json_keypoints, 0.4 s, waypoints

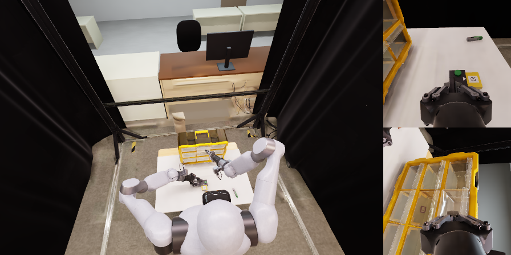R 582 -64 262, 81 47 -35, 31 17 94, 0. L 420 -10 45, 1 -76 -65, -100 -2 1, 13. Camera -80 74 1383, 63 -3 -78, -9 -100 -3
{"right": {"points": [484.6, -120.2, 304.6, 578.8, -65.7, 253.1, 585.0, -62.3, 271.8]}, "left": {"points": [418.3, 81.7, 122.3, 403.2, -10.3, 45.0, 436.1, -9.7, 44.8]}}

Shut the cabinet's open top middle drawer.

{"right": {"points": [500.1, -119.2, 306.1, 594.7, -64.6, 255.5, 600.7, -61.2, 274.3]}, "left": {"points": [418.2, 81.6, 122.4, 408.7, -10.3, 45.0, 430.3, -9.9, 44.9]}}
